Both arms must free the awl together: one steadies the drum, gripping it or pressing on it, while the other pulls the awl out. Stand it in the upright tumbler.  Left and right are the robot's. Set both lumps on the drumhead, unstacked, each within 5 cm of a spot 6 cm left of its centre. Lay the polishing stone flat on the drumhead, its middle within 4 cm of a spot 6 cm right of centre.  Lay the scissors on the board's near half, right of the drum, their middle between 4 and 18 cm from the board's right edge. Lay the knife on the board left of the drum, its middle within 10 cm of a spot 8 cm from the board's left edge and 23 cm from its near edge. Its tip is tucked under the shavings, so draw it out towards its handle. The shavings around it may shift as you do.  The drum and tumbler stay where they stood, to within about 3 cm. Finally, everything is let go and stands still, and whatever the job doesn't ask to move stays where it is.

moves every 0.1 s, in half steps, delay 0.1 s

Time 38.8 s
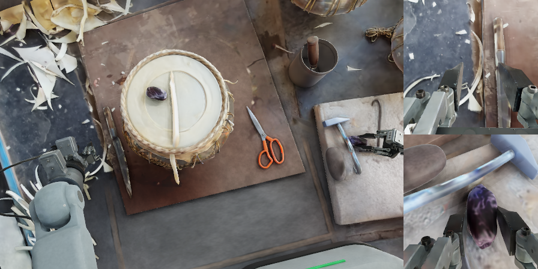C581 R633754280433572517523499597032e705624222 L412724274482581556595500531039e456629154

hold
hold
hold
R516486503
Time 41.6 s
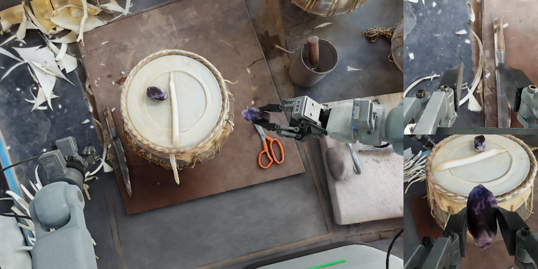C581 R526666282420557519521496598032e675632250 L412724274482581556595500531039e456629154

R363492509
R363502511e364490550
R364504515
R366512516
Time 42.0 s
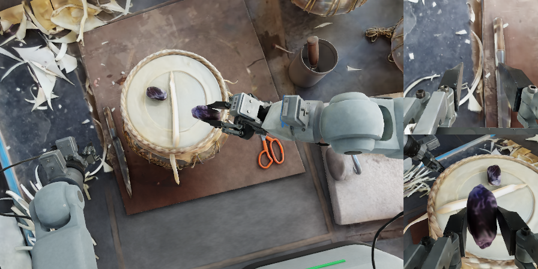C581 R497664283420557519520495598032e648630263 L412724274482581556595500531039e456629154

R368518516
R396544518e396478508
R422566518e421476503
R461574520
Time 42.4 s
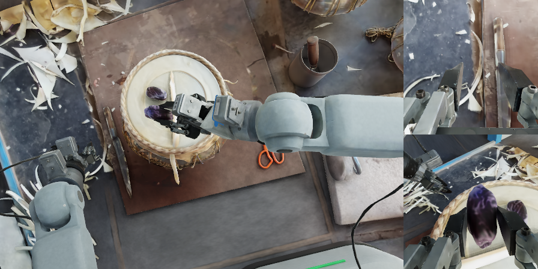C581 R472669284419556519520496598032e624628265 L412724274482581556595500531039e456629154

R479562514
R494546511
R499536504e492484507
R500522502e495476511
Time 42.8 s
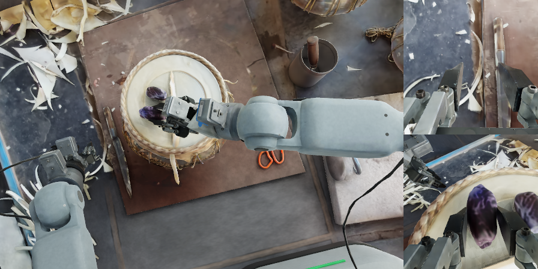C581 R468681286420557519520496598032e618628264 L412724274482581556595500531039e456629154

R501514504
R500506502
R500504500
R502504500
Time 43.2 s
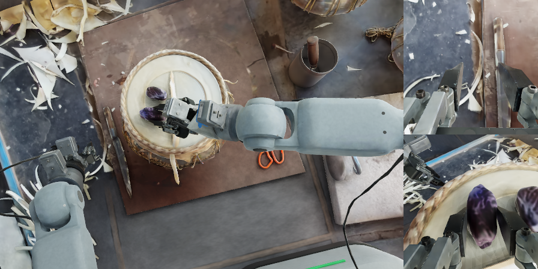C581 R467683286420557519520495598032e617626266 L412724274482581556595500531039e456629154

R502504500
R502504500
R502504500
R502504500
R502504500
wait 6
R500500500500502500517
R500500500500502500517
R498498498500500500514
R496492499
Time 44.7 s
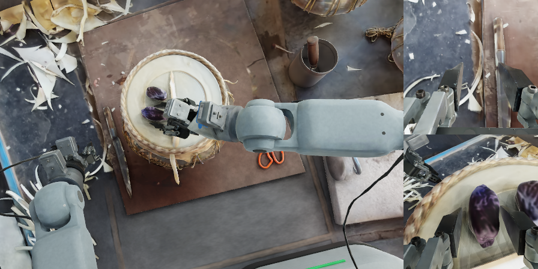C581 R468684286421558520521495598045e617626265 L412724274482581556595500531039e456629154

R496492501
R496494499
R496494499
R504472499
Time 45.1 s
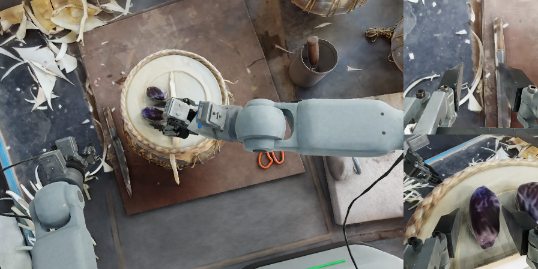C581 R468684286421558520521495598046e617626266 L412724274482581556595500531039e456629154

R513452497
R529428496
R544420493e551454529
R577434492e583452530
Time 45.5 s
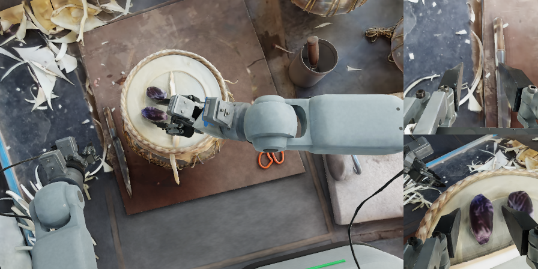C581 R472674286421558520522496598046e623623268 L412724274482581556595500531039e456629154

R606458490
R630486487
R631490481
R633494480e634466486
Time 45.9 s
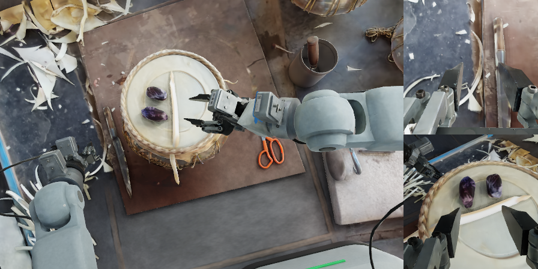C581 R495666286421557521522495597046e644616271 L412724274482581556595500531039e456629154

R633498480e634460476
R633504480
R634510478
R633522474
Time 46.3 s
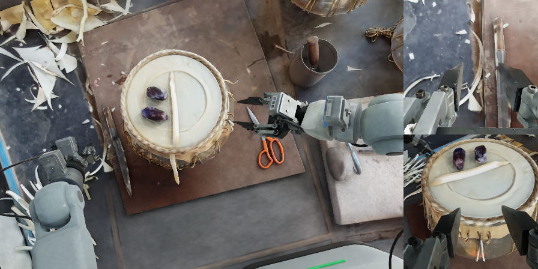C581 R522666284421557521522494597046e671609264 L412724274482581556595500531039e456629154

R631532473
R629544471493512494529
R627552470490528488529
R617560460487536485520
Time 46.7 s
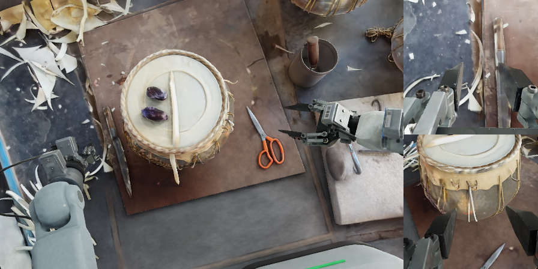C581 R550673281424560526529495596063e693605250 L412724274482581556595500531039e456629154

R614568455483540484505e551510433
R610576454481542482500e537518443
R603580457483544482500
R598584456483544482500
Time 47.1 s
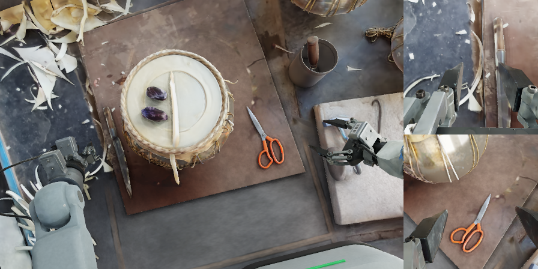C581 R574687275443571540557499582075e703606238 L412724274482581556595500531039e456629154

R598592452481544482500
R596592455483544482500
R594594455483542482500
R591602458483544482500e493552476
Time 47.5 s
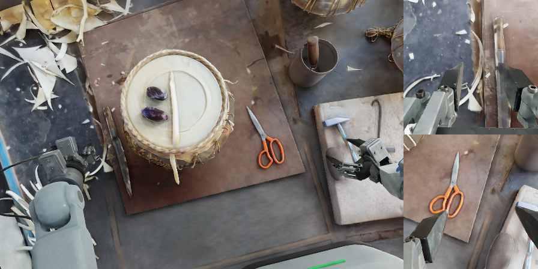C581 R595705267467582547581499559075e704612234 L412724274482581556595500531039e456629154

R590606462483544482500e489560475
R570604470485540484500
R557602482487538483500
R531580490490528488500
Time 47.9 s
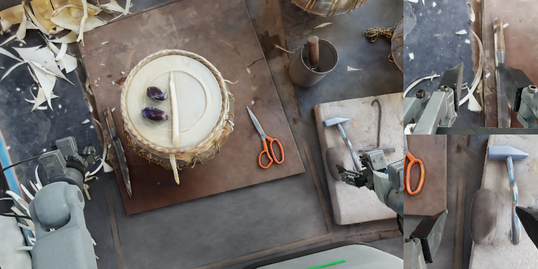C581 R611725260492590543595493532075e700623231 L412724274482581556595500531039e456629154

R517560498494520490500
R508530502497510495500
R504510501e498510489
R503502503e505504489
